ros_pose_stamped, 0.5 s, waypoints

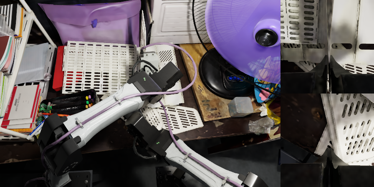R 166 -71 41, 42 31 -85, 59 -81 0, 0. L 324 -102 142, 63 5 -78, 6 -100 -2, 3. Camera 29 -64 821, 37 -2 -93, -5 -100 0
right_pose: {position: {x: 0.1664, y: -0.0712, z: 0.0414}, orientation: {x: -0.915, y: -0.299, z: -0.258, w: 0.086}}
right_gripper: {position: 0.0000}
left_pose: {position: {x: 0.3236, y: -0.1023, z: 0.1421}, orientation: {x: -0.942, y: -0.027, z: -0.333, w: 0.019}}
left_gripper: {position: 0.0030}

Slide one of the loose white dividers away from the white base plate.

right_pose: {position: {x: 0.1661, y: -0.0718, z: 0.0211}, orientation: {x: -0.915, y: -0.298, z: -0.257, w: 0.083}}
left_pose: {position: {x: 0.3238, y: -0.1020, z: 0.1422}, orientation: {x: -0.942, y: -0.027, z: -0.333, w: 0.019}}
left_gripper: {position: 0.0000}
